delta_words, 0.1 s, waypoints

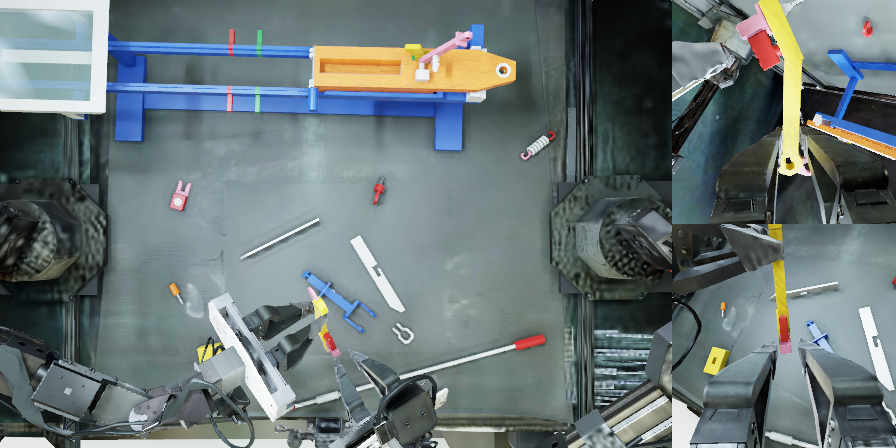R 13 634 -166, -53 56 64, 85 31 43, 15. L -24 604 -101, 79 50 37, -59 45 67, 11. Camera 839, 0 100 2, 100 0 0

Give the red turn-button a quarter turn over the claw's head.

R right 1 up 8 near 1 tipnear 1 ccw 1 close 1 L right 0 tipaway 0 close 11
